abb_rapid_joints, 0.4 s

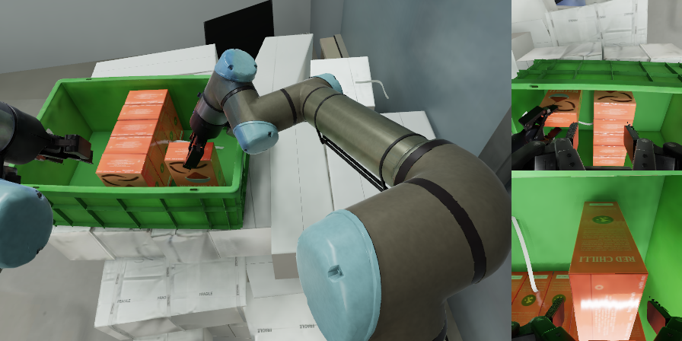R joints 117 -56 76 -127 -63 -57, 562 272 190, 0 52 -85, -100 1 1, 88. L joints 80 -124 112 -105 -87 -9, 373 395 414, 44 -1 -90, -1 100 -2, 52. Camera 5 -5 874, 59 12 -80, 8 -99 -10
T_ROB_R: MoveAbsJ [117.4,-55.6,76.0,-126.7,-62.6,-57.1], vmax, fine, tool0;
T_ROB_R: g_MoveTo 87.6;
T_ROB_L: MoveAbsJ [79.7,-124.4,112.1,-104.7,-86.7,-9.3], vmax, fine, tool0;
T_ROB_L: g_MoveTo 52.4;

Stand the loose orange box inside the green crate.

T_ROB_R: MoveAbsJ [117.4,-55.7,75.9,-126.6,-62.6,-57.1], vmax, fine, tool0;
T_ROB_L: g_MoveTo 52.7;
